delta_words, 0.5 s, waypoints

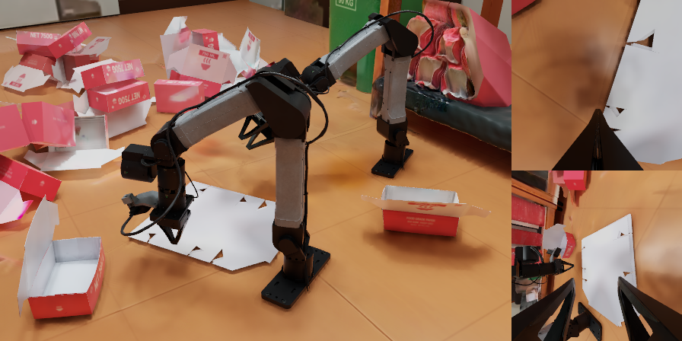R -25 573 1213, -74 57 -37, 29 76 58, 59. L -185 674 917, -5 100 0, 22 1 98, 0. Camera 736, 0 48 88, 100 1 0

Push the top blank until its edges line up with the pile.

R near 1 tipnear 1 open 1 L right 10 down 10 near 2 cw 1 tipright 3
